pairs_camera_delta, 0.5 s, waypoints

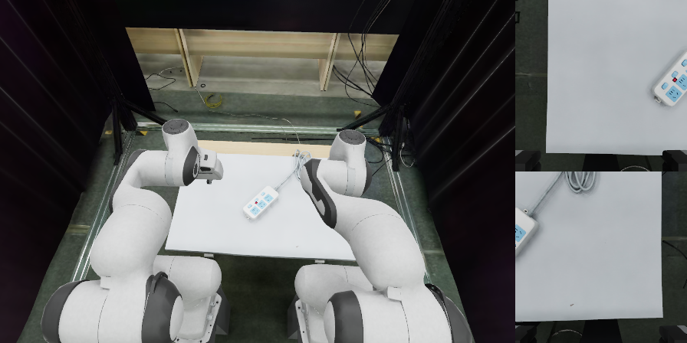R 251 71 1012, 0 58 81, 100 7 -4, 78. L -214 31 1018, 1 54 84, 100 3 -3, 78. Camera 1182, 0 -55 -84

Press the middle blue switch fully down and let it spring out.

L: position x=+60 y=+9 z=+43 rotation rx=-6.9 ry=+5.4 rz=-1.7
